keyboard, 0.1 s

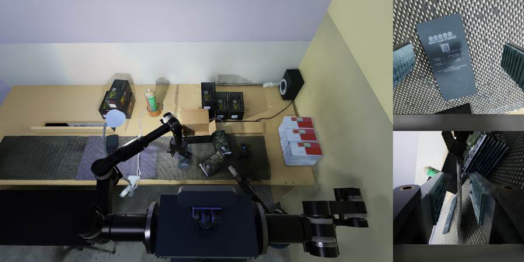R 195 1223 486, -53 5 85, 39 90 19, 26. L -123 1217 559, -4 100 1, -95 -4 30, 84. Camera 1300, -1 85 53, 100 2 0

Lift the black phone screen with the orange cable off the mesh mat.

R> a1 L> d2 f2 w2 q1
